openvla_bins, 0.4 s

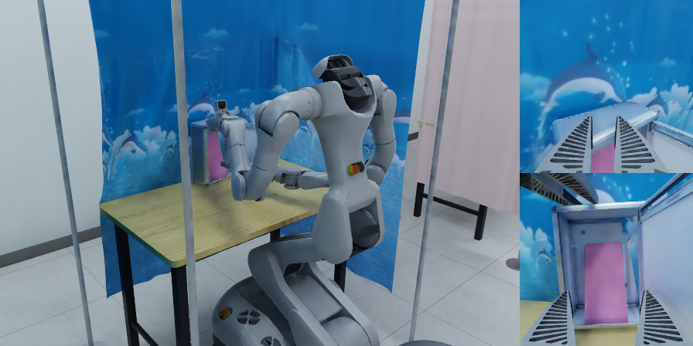R -124 -54 2172, -77 -21 60, 64 -22 74, 119. L -205 -234 2125, -28 -18 94, 96 -10 27, 40. Camera 801, 0 -94 -34

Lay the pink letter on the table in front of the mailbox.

121 127 130 133 130 123 255 128 129 128 128 128 128 85
